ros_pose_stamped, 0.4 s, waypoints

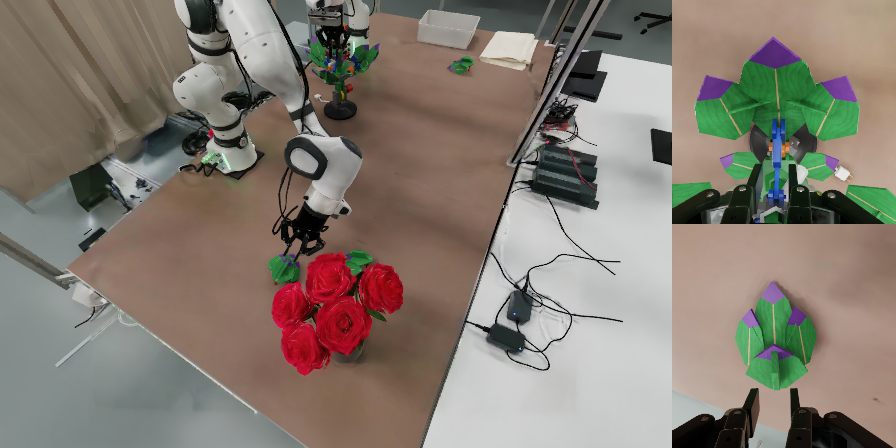R 501 -839 115, -24 -55 -80, 94 7 -33, 31. L 197 -73 287, 0 0 -100, -98 -22 0, 24. Camera 859 -1159 866, -32 51 -80, 86 50 -3
right_pose: {position: {x: 0.5011, y: -0.8392, z: 0.1151}, orientation: {x: 0.612, y: 0.724, z: -0.304, w: 0.089}}
right_gripper: {position: 0.0306}
left_pose: {position: {x: 0.1974, y: -0.0729, z: 0.2875}, orientation: {x: -0.782, y: 0.624, z: 0.000, w: 0.002}}
left_gripper: {position: 0.0239}

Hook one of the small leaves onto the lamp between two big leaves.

right_pose: {position: {x: 0.5016, y: -0.8421, z: 0.1174}, orientation: {x: 0.604, y: 0.727, z: -0.311, w: 0.093}}
right_gripper: {position: 0.0307}
left_pose: {position: {x: 0.1974, y: -0.0728, z: 0.2875}, orientation: {x: -0.782, y: 0.624, z: -0.001, w: 0.002}}
